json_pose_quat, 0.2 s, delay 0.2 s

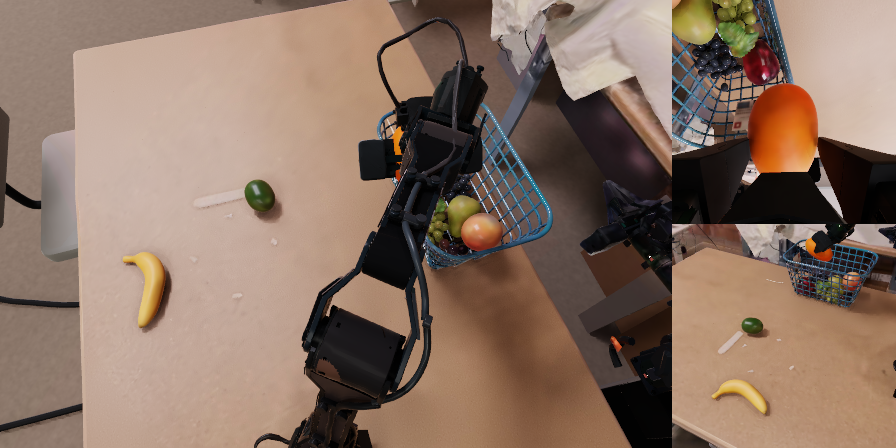R 400 -259 245, 58 -14 -80, 19 98 -3, 56. Camera 4 -15 842, 45 -13 -88, -26 -97 1
{"arm": {"position": [0.400, -0.259, 0.245], "rotation": [0.311, 0.086, 0.946, -0.044], "gripper": 0.056}}

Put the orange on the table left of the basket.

{"arm": {"position": [0.374, -0.177, 0.300], "rotation": [0.326, 0.091, 0.939, -0.061], "gripper": 0.016}}
